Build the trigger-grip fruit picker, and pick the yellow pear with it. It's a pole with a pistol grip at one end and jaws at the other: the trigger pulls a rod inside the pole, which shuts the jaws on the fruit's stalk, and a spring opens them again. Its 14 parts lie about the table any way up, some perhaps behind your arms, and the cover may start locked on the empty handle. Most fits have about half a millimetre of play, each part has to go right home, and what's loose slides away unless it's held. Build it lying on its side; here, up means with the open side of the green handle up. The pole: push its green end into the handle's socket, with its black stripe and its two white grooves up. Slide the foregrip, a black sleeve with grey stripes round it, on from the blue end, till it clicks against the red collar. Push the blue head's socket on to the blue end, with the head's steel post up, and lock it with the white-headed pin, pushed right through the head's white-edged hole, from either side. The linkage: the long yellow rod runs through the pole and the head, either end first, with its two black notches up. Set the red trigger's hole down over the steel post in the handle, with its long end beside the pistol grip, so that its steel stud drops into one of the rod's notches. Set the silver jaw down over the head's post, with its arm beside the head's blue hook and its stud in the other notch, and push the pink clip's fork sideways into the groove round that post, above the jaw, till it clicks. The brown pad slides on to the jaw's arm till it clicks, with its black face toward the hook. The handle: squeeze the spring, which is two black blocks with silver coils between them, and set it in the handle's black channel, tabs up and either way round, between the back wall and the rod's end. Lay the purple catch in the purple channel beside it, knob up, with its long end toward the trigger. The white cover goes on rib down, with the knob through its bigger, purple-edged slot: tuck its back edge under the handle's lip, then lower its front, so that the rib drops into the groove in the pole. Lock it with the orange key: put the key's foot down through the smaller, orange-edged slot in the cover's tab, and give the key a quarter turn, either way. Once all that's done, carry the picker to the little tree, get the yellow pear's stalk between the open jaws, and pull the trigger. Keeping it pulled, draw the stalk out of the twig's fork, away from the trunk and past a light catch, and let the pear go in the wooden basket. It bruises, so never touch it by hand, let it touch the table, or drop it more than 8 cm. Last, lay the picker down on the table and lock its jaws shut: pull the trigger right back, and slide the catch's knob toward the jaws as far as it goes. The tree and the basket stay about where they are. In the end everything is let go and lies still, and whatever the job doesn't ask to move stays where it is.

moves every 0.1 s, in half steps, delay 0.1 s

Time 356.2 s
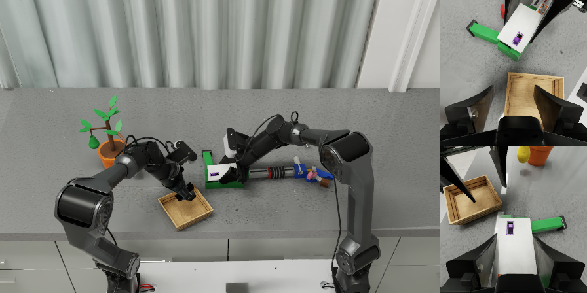C545 R502761484431572497496500600057 L476759469537589526558500418070

R506518500
R504520499
R504518499
R506516500
R506516500
R504514499
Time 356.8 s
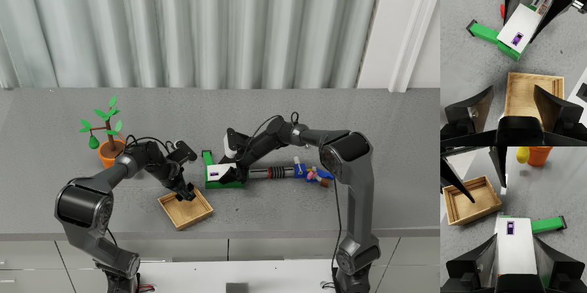C545 R502761484431572497496500600057 L476759469537589526558500418070

R504514499
R504514499
R504512499
R503512497
R504512499
R504512499
R503510497
R503510497
R503510497
R503510497
R503510497
R503510497
R503510497
R500500497500498500490
R497490497
R500492497
R506492500
R506494500
R506496500
R504498499
R503502497
R503504497
R503506497
R503510497
R502512499
R503510497
R502510496
